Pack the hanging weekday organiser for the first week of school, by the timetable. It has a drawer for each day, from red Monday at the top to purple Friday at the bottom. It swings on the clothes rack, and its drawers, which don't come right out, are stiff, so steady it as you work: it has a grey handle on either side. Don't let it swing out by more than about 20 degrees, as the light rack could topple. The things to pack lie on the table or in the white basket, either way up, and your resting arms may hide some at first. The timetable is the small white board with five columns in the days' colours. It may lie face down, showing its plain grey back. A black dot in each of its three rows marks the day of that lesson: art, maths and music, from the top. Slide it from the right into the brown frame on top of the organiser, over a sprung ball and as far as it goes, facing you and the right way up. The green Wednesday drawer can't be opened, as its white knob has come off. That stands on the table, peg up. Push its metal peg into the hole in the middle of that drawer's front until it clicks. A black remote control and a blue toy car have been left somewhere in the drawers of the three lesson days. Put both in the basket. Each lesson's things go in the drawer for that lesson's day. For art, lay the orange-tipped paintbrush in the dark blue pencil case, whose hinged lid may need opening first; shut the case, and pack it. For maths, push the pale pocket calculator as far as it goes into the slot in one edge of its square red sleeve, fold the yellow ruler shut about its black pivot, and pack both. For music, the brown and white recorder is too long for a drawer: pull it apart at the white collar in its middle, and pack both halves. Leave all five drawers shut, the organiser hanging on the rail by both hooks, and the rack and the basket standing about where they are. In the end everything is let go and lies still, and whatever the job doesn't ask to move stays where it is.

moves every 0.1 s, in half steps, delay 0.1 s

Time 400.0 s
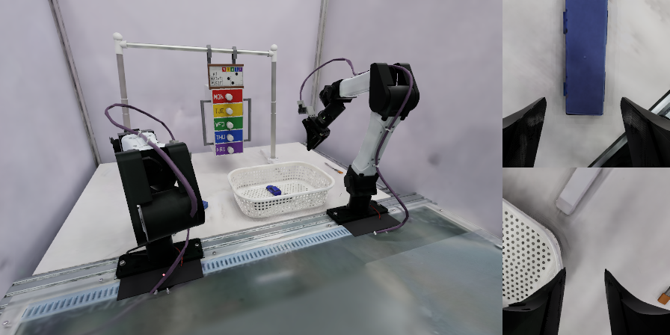C524 R563586482451581532567511573038 L442600401531575558588500453074

R575544551504532485500
R575542553506534487500
R587550561506540487500
R578544550505536488500
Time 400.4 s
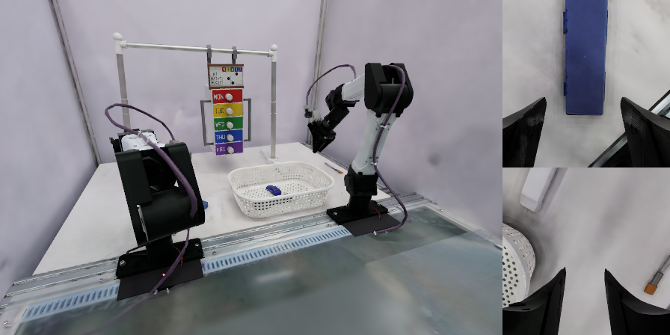C524 R571591488458583537576510565038 L442600401531575558588500453074

R578544550503536487500
R578542553506538487500
R587546558504542485500
R579536552506538487500
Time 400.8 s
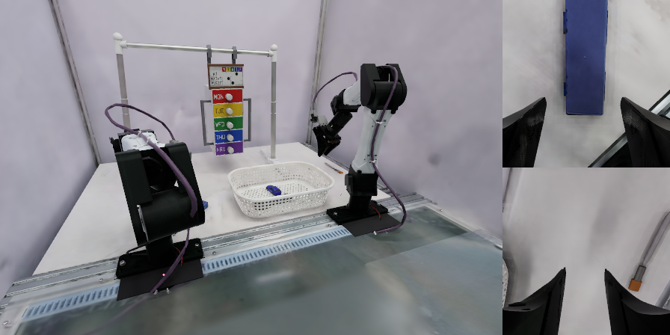C524 R579597494465585540584509554038 L442600401531575558588500453074

R573530546506536487500
R566520546508532488500
R562516545509530489500
R560512543509530489500
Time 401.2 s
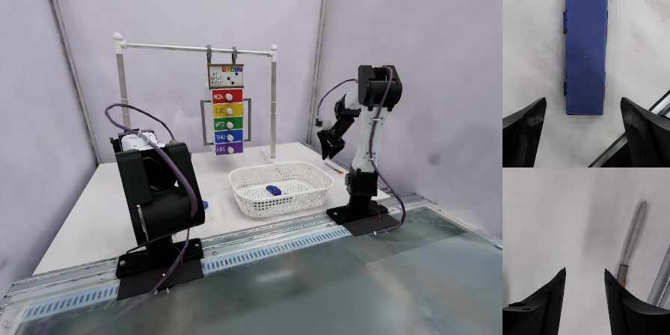C524 R586603497471586541589508545038 L442600401531575558588500453074

R556504542510526488500
R552498541512524489500
R549496539512522489500
R548496536512522489500
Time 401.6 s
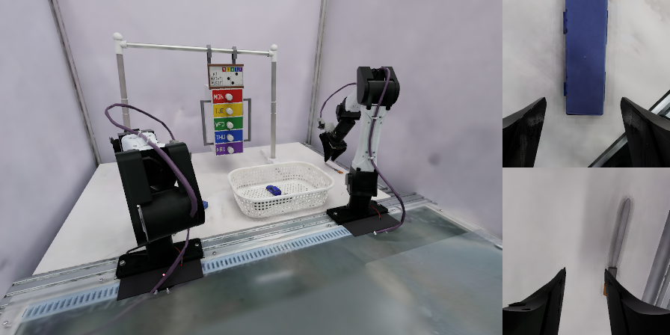C524 R589605500475587543592507540038 L442600401531575558588500453074

R547496534510522488500
R547496534509522489500
R544494532509520489500
R541492529511518491500
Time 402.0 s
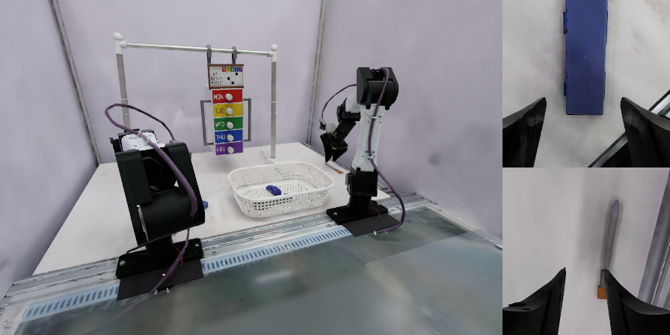C524 R591606502477587544593506536038 L442600401531575558588500453074

R537490524511516491500
R533490523511514491500
R533490523511514491500
R532490522511514491500
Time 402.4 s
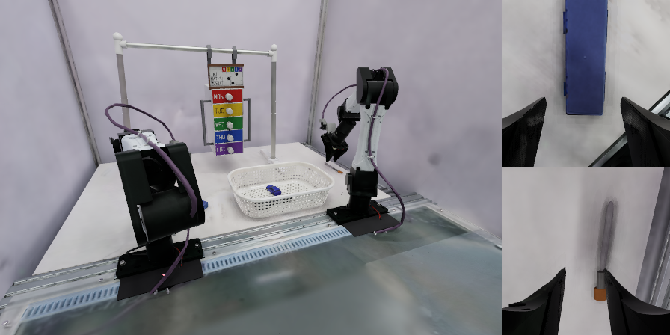C524 R592606502478587545593505535038 L442600401531575558588500453074

R529492519509512492500
R520494514505508494500
R510496506503504497500
R503496503
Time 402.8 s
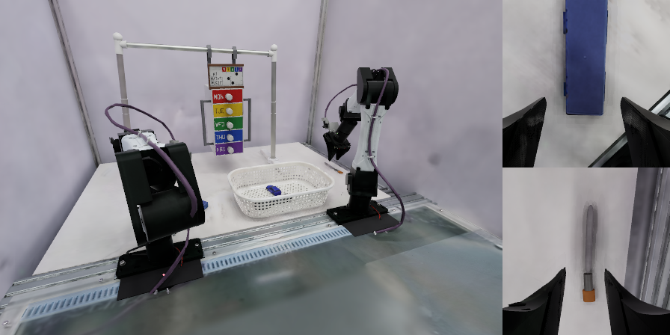C524 R596606505484586548595501530038 L442600401531575558588500453074

hold
hold
hold
hold
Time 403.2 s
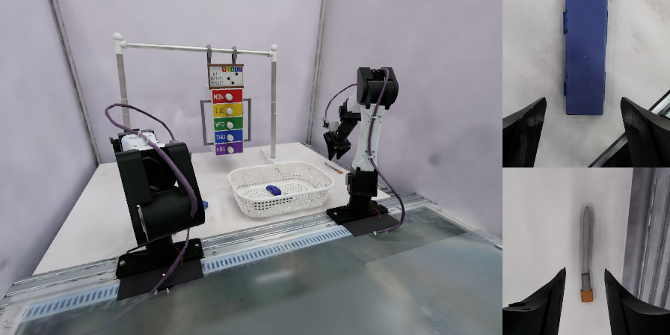C524 R596605505484586549595500530038 L442600401531575558588500453074

R497500497
R498502496
R498502496
R498502496
R498502496
R497514500 L500512500
R496528507500502500500 L502526501
R496540507 L502536501500502500500
R496548507 L500536503
R496550502 L496528507503502500500
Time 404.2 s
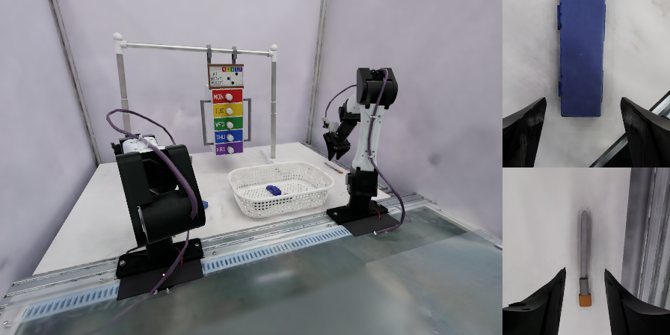C524 R596607507484585550596500529038 L443605400532576557588498453074

R495542496 L495516509
R495538493 L495512512506504502500
R496536492 L495512509
R495540490 L495516509
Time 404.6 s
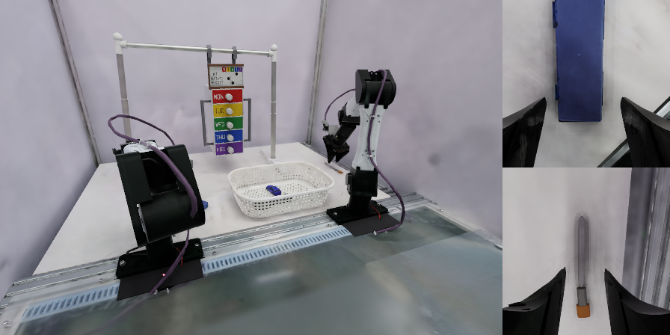C524 R596610508485585551596500529038 L443607400533575557587499451074

R495544488 L496518507
R495544488 L496516507
R495538488 L496512507
R495532490 L496508507
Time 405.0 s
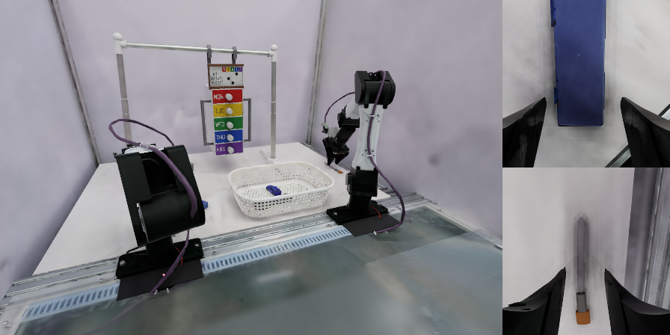C524 R596613508485585550596500529038 L443610400533575557587499451074

R493526489 L496504507
R495524488 L496502505
R493524486 L496502505
R494524485 L497504503
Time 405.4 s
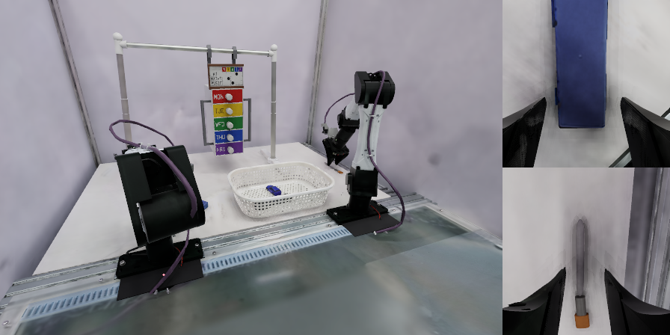C524 R596614508485585551596500529038 L443610401533575557587499451074

R496522486 L497502503
R498514493
R498504499
hold
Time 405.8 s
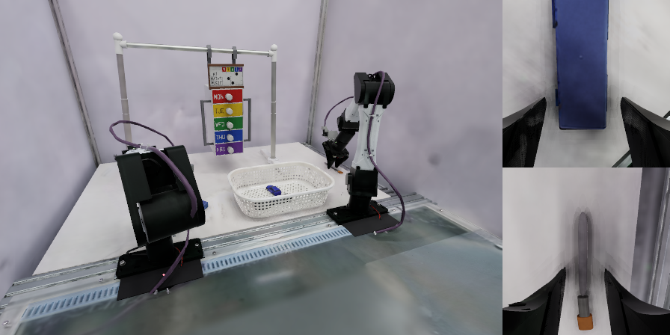C524 R596616506485586550596501528038 L443610401533575558587500451074

hold
hold
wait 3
R498500499499500502495 L500500500498500499495
R498500499499500502495 L500500500498500499495
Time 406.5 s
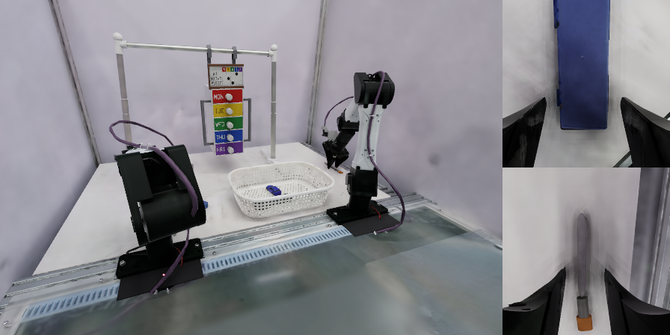C524 R596617506485586550596500528037 L443610401533575558587500451074

R498500499499500502495 L500500500500500500495
R498500499499500502495 L500498503502502501495
R498500499499500502495 L500498503502502501495
R498500499499500502495 L499498502502500501495
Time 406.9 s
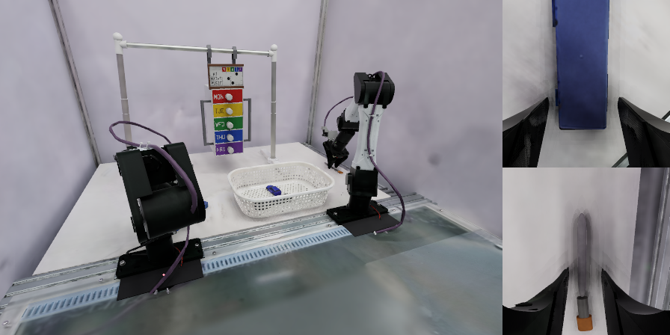C524 R596617506485586550596500528029 L443610401533575557587499451066

R498500499499500502495 L499498502502500501495
R498500499499500502495 L500498500502500501495
R498500499499500502495 L500498500500500500495
R498500499499498502495 L500500500500500500495
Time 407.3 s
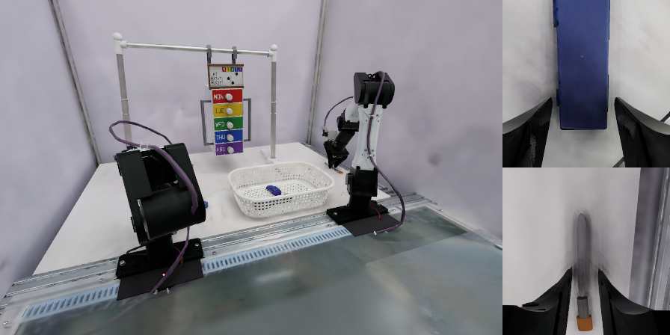C524 R596617506485586550596500528024 L442610401533575558587500451061

R498500499499498502495 L501500498498500499495
R498500499499498502495 L500500500500500500495
R498500499499498502495 L500500500500500500495
R498500499499498502495 L500500500500500500495
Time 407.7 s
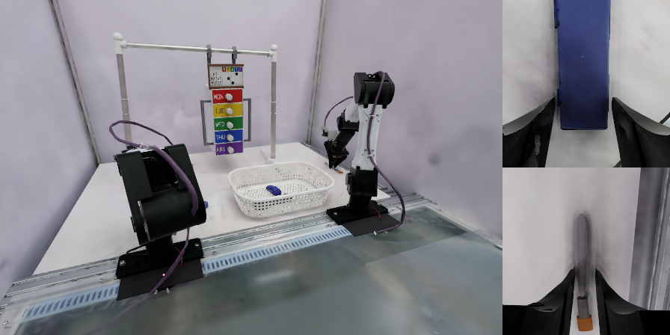C524 R596617506485586550596500528017 L442610401533575558587500451054

R498500499500500500495 L500500500500500500495
R498500499500500500495 L500500500500500500495
R498500499500500500495 L500500500500500500495
R500500497500500500495 L500500500500500500495
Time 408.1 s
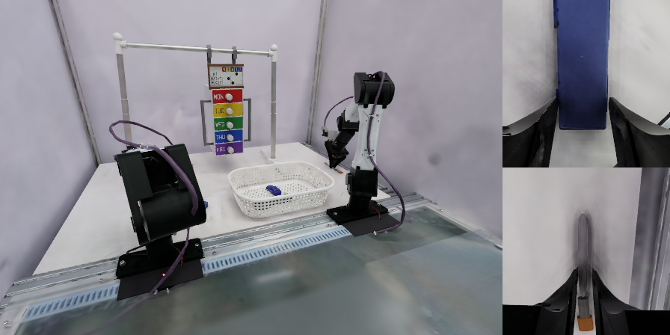C524 R596617506485586550596501528011 L442610401533575558587500451050

R501500498500500500495 L500500500500500500495
R500500500500500500495 L500500500500500500495
R500500500500500500495 L500500500500500500508
R500500500500500500495
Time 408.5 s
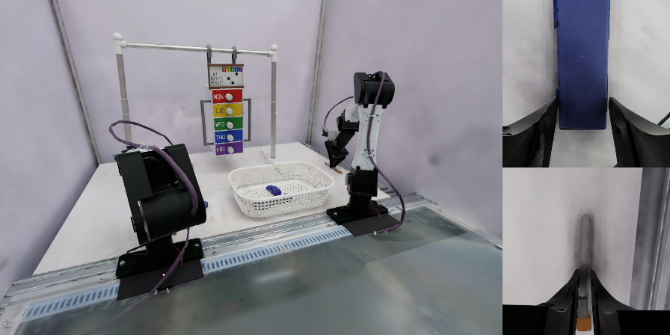C524 R596617506485586549596501528009 L442610401533575558587500451050

R501472498500500500508 L500498500493500489500
R500440497 L499496502487500481500
R500438500 L499496502487500481500
R491418489504492495500 L500496500488502480500
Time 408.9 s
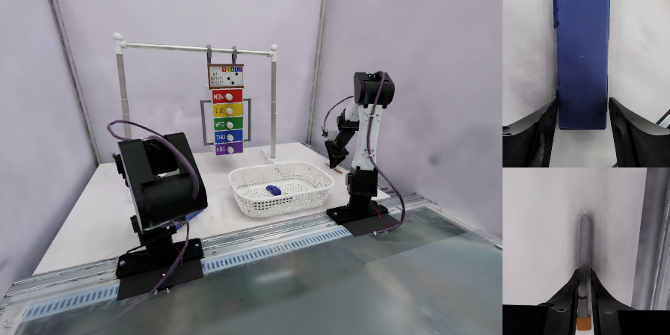C524 R596615504484588545596503528010 L442610402538575554587491452050

R483404480508484494500 L500494497490502481500
R476400472509480492500 L501492496490502478500
R469402463511472491500 L500490497487502478500
R464410456511468491500 L503490497488502480500
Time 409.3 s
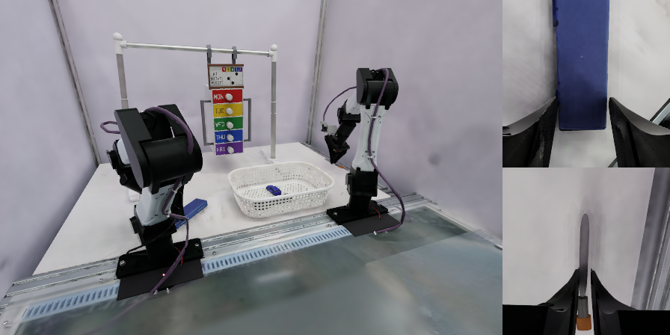C524 R593605499482588544594502534010 L441610402546573550586479453050

R458420444508464488500 L505492494488502480500
R468436454508470491500 L505492494491502482500
R463444451505468491500 L505492494490502481500
R459450447504468493500 L505492494488502480500
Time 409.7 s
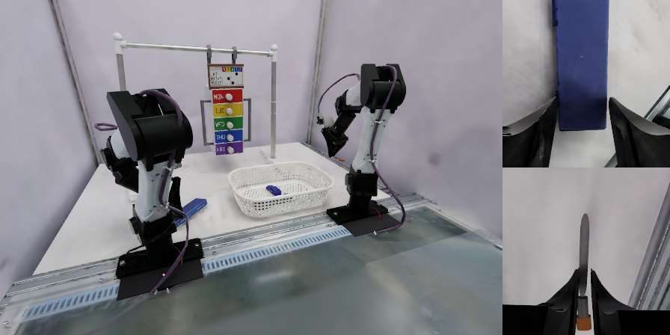C524 R587596492479588543588498547010 L441609403552572547583471453050

R450446439504464493500 L502490494487502478500
R458452451505470494500 L504492493490500481500
R456452453507470495500 L506490492490500481500
R451454453507470495500 L506490492488500480500
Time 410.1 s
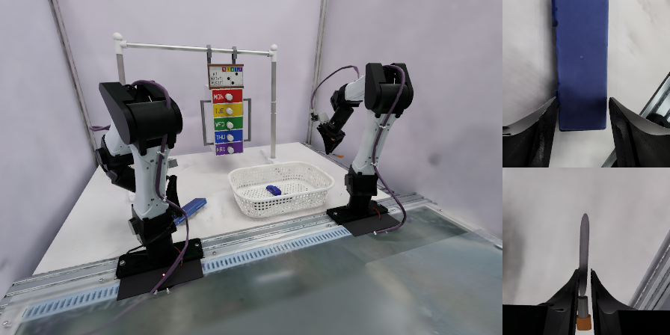C524 R580590484474589538580497560010 L440609403558569544581462455050

R439450448507466495500 L506490492485502477500
R451454461510472495500 L506490492487502478500
R452452464511472496500 L508490491487502478500
R449450467513474498500 L506490490487500478500
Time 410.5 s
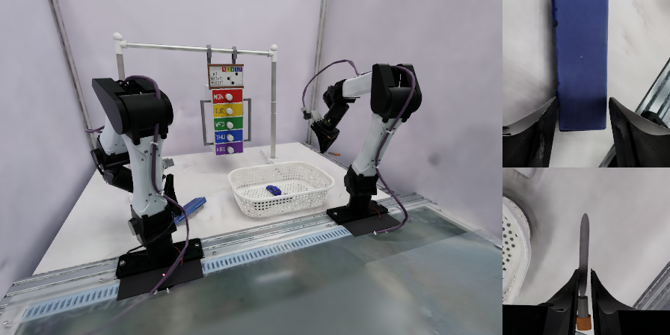C524 R571586477470589533570497572010 L439609404563566541577453456050

R436444464513468498500 L506488490484500476500
R448446474514474499500 L508488488487500478500
R451446474516478500500 L509488489486502480500
R451450471514478499500 L508488488485502477500
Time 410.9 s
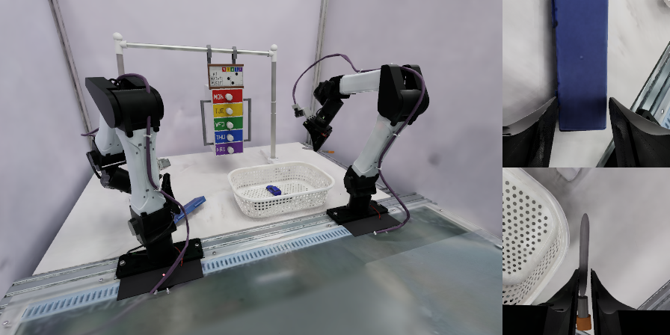C524 R561581470464589529557496582010 L439609404569562538573445459050

R437448463514474499500 L508488488482502475500
R450450476514480502500 L508488488485500477500
R453454476514482502500 L509486486485500477500
R452458473514484502500 L509486486485502477500
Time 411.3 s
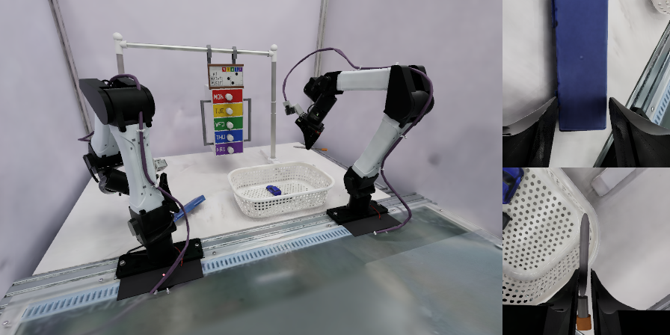C524 R552578464460588524543495590010 L438609405574558535568437461050

R437456463516478503500 L508486488481502473500
R448458472515482504500 L509486486483502477500
R450458476516486506500 L509486486484502476500
R447460476515486507500 L509484486484502476500
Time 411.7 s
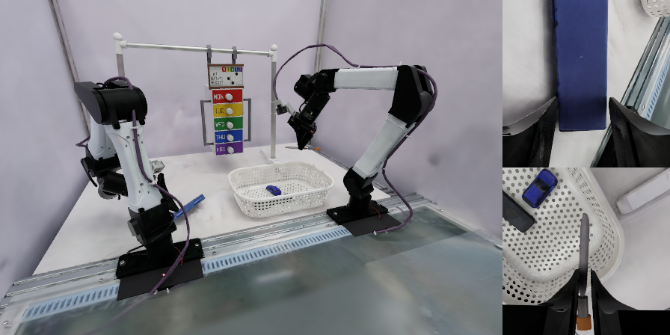C524 R542575457456588518529495596010 L438609405579553532562430465050

R432460466515478507500 L509484486481502473500
R444462476515484507500 L509484486483502477500
R444466479516486509500 L509484486484502476500
R440472478514486509500 L506484487484502476500
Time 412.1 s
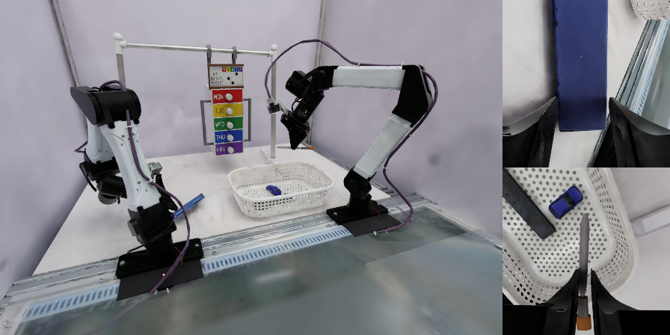C524 R534572449453587513515493599010 L437609405583547530555423468050

R425472471514480509500 L506482487482502472500
R432472484514486512500 L506482487484502476500
R428468486515486516500 L506482487484502476500
R422468484517484517500 L506482487484504476500
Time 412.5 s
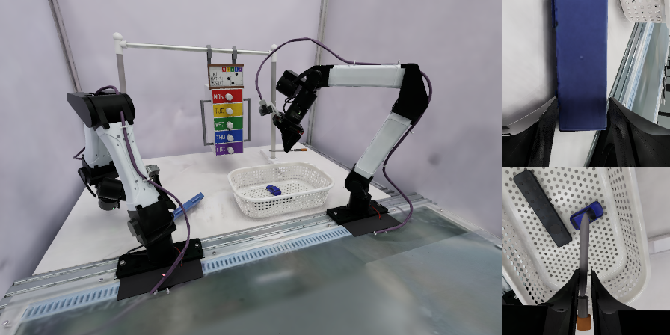C524 R526573441452588507501493600010 L437609406587541528548417473050

R410464473516478519500 L503482487481504473500
R418464483516484519500 L504480485484504476500
R418466483513484519500 L504480485484504476500
R416464481514484520500 L504480485484504476500
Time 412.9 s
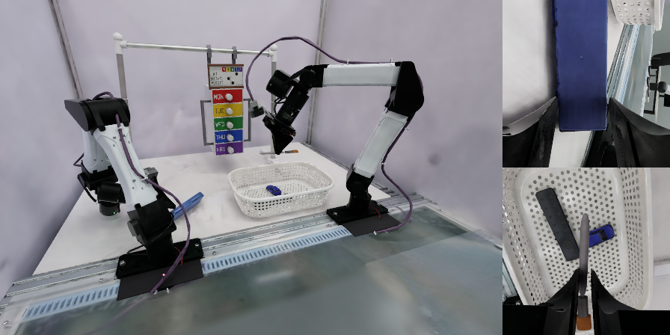C524 R517572434451587501487492599010 L437609406590534527540412477050

R404462471513478522500 L503480487481504473500
R416464479513482522500 L503478487484504476500
R416464479513482522500 L504478485487504481500
R411462475513478522500 L504482485490504487500
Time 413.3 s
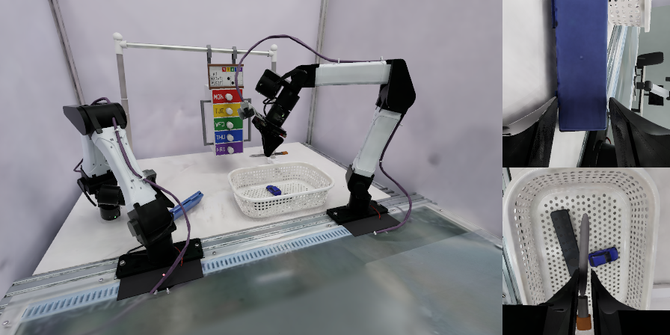C524 R508572428449586496476491597010 L436608406593529525534408480050

R399458464512472523500 L506484484489502488500
R411462475512478523500 L506486484489502488500
R414464472512476523500 L506486484489502488500
R412464468512474523500 L507486485491502489500
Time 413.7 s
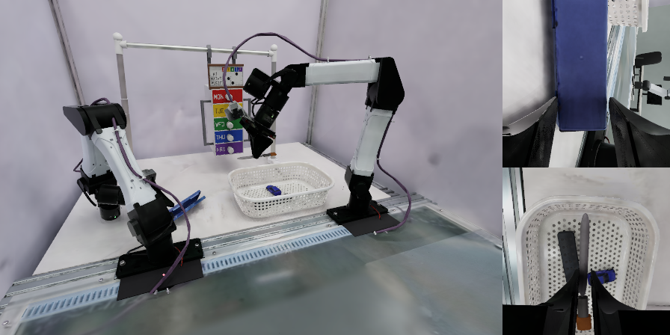C524 R498571421449585491465488593010 L436608406593528525533408481050

R398462456511468525500 L507488485491502489500
R412466465509474523500 L509492486492502494500
R413476466511472525500 L508496488494504495500
R412480465512470526500 L506500492
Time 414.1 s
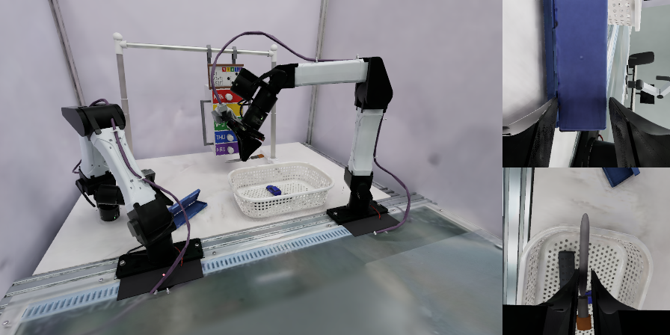C524 R489571415448585486453486587010 L436606405594526524530406483050

R399482459512466529500 L504500495
R393496456514464530500 L504500495
R393508462516464534500 L504500498
R396512465517466535500 L504500498
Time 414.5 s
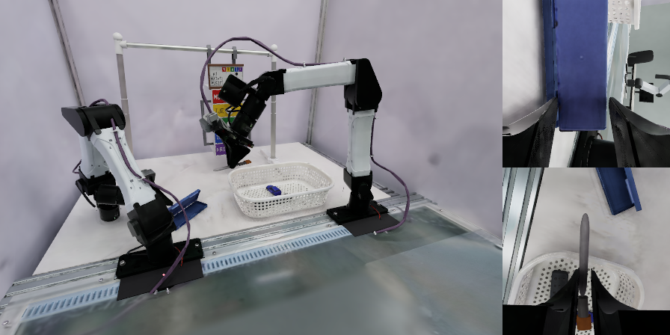C524 R479576409448583481440480577010 L436606405594526523530406483050

R400522473520468538500 L504500498
R407538476521470537500 L504500498
R415552483523470535500 L504500498
R430536490518478531500
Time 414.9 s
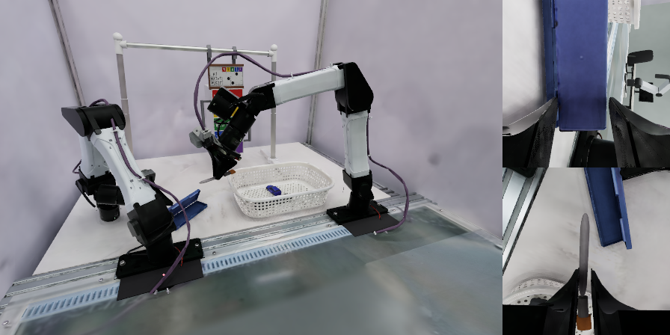C524 R469584404444580478431470566010 L436606405594526523530406483050

R429534495520480532500
R429534495521482537500
R426544495523480538500
R437540497520484532500
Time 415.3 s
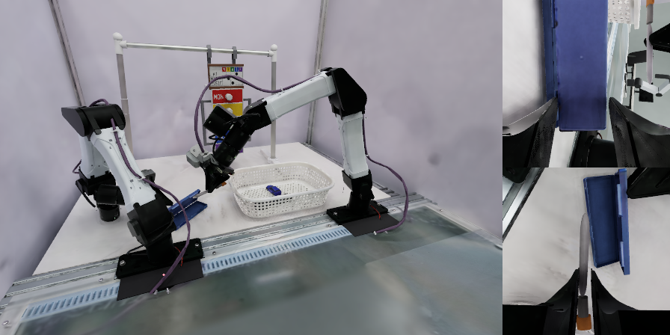C524 R463594403441577478427460556010 L436606405594526523530406483050

R439530501520488532500
R439514504518490534500
R442506503517492533500
R449506501515492529500
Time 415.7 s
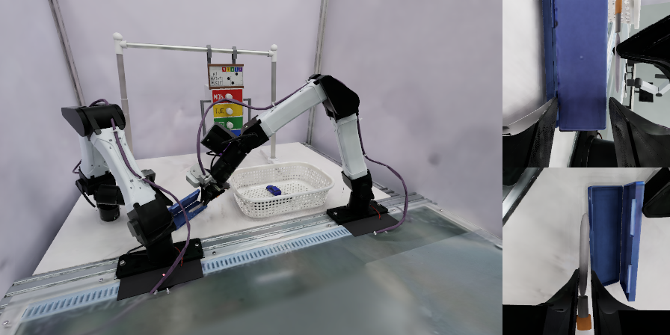C524 R459603402437575478426453548010 L436606405594526523530406483050

R455504504515494526500
R461500503515496523500
R465498504513496522500
R468498504512498520500
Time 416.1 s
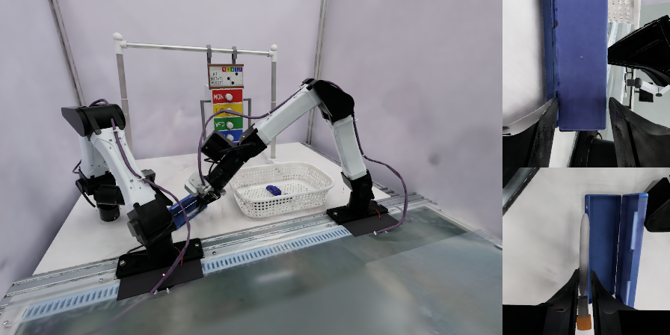C524 R456606402435573478427448544010 L436606405594526523530406483050

R471498504510498519500
R471500504510498519500
R473496504509498518500
R476490503507500516500
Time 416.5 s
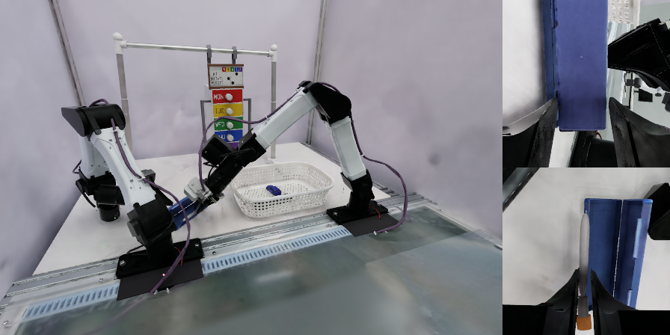C524 R454609402434572478427445541010 L436606405594526523530406483050

R478484505507502516500
R481482504506502515500
R481482504507502514500
R483484504505502512500
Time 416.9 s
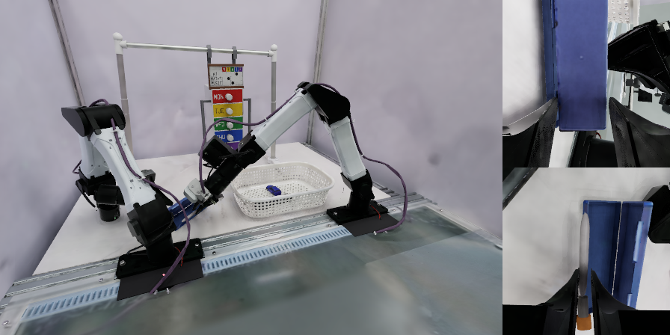C524 R454609402433571478428444540010 L436606405594526523530406483050

R485486503505502512500
R487488502502502510500
R492490504502502507500
R493492502
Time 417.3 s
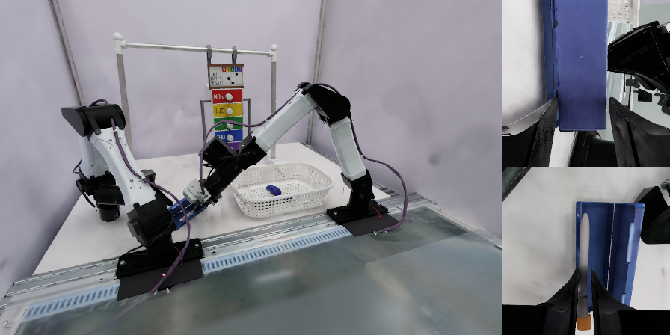C524 R452608402430568480430440540010 L436606405594526523530406483050

R496494502
hold
hold
hold
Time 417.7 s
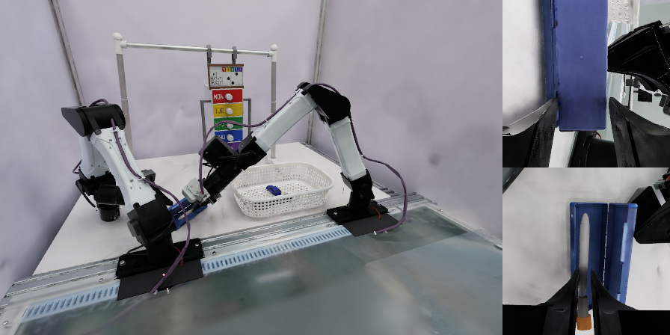C524 R451607402429568481431439540010 L436606405594525523529406483050

R492504504
R484510507
R475516511
R467516514500502500500
R465510517
R465500517
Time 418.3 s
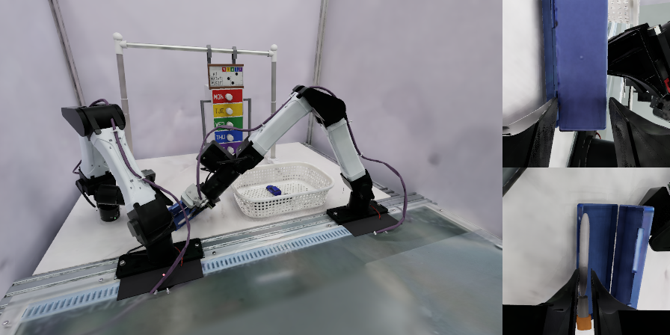C524 R450612402431570481429441539010 L436606405594525523529406483050

R466498518498502506500
R470492517498502506500
R470494519498502506500
R471500522
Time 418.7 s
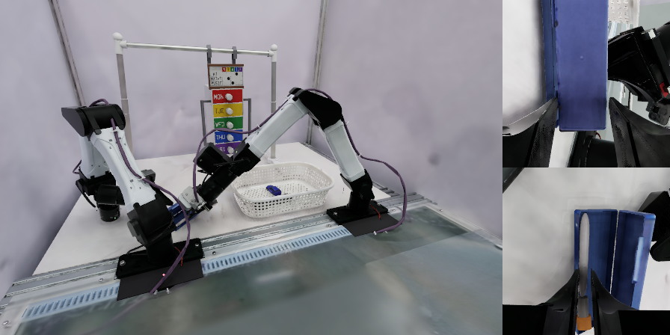C524 R448613402431569481430440539010 L436606405594525523529406483050

R471506525
R474510525
R480504520499502502508
R484500515
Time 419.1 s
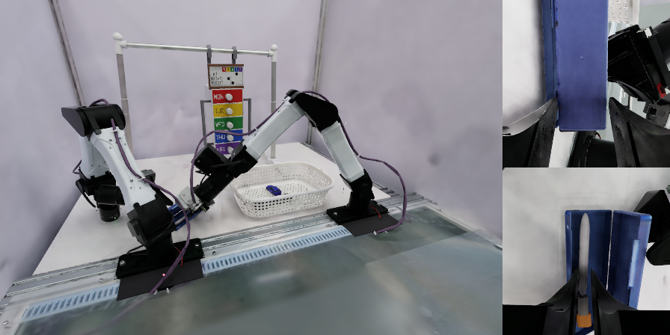C524 R445614404429568482431439539010 L436606405594525523529406483050

R488500514
R490500512
R490500512
R488500514
R491500514
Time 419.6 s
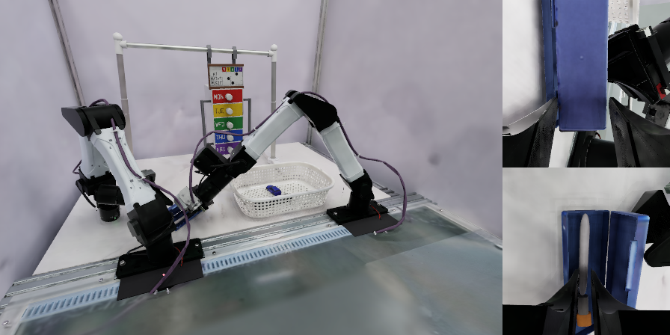C524 R445614404429568482431439539010 L436606405594525523529406483050

R495500509
hold
R502498494
R501498493
